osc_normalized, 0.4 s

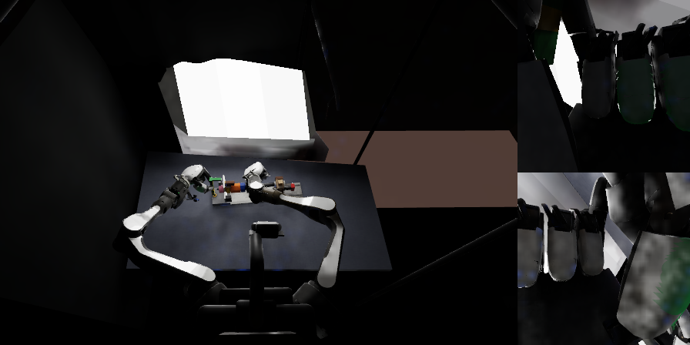R 515 6 93, 0 3 -100, -100 -10 0, 39, tips 29 106 71, 32 41 76, 19 75 5, 35 73 -7, 50 72 -24. L 492 235 141, 8 -93 -35, 100 9 0, 17, tips 39 -99 65, 37 -56 67, 19 -76 8, 34 -74 -5, 46 -74 -24. Camera -182 24 1294, 54 -1 -84, 0 -100 1

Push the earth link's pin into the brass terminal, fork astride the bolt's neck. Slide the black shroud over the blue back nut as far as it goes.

[-0.011, 0.085, 0.009, 0.021, 0.000, 0.002, 0.24, 0.000, 0.000, 0.000, 0.000, 0.000, 0.000, 0.000, 0.000, 0.000, 0.000, 0.000, 0.000, 0.000, 0.000, 0.000, -0.003, 0.000, -0.004, -0.003, 0.006, 0.000, 1.00, 0.000, 0.000, 0.000, 0.000, 0.000, 0.000, 0.000, 0.000, 0.000, 0.000, 0.000, 0.000, 0.000, 0.000, 0.000]
